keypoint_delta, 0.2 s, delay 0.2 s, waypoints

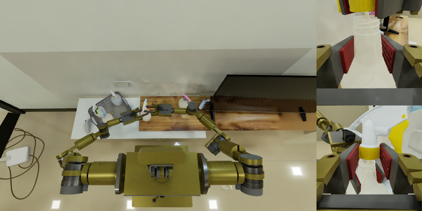R -119 1176 472, -100 4 9, 9 0 100, 30. L -124 1224 468, 89 21 40, 41 -1 -91, 35. Camera 1410, -2 92 39, 100 2 0

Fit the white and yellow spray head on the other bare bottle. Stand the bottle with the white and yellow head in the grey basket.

R499504499502500530497500470 L501497501486499531515498468
